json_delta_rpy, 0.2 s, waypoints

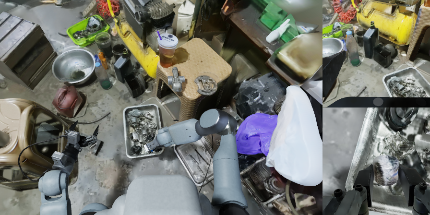R 413 47 104, 9 28 -96, 87 45 21, 30. L 421 331 521, 93 -25 -27, -26 -97 0, 101. Camera 35 6 1474, 43 -2 -90, -3 -100 1

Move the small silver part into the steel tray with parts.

{"right": {"position": {"x": 3.1, "y": 6.8, "z": -12.0}, "rotation": {"roll": 0.2, "pitch": 0.0, "yaw": 0.0}, "grip": 0.00}}
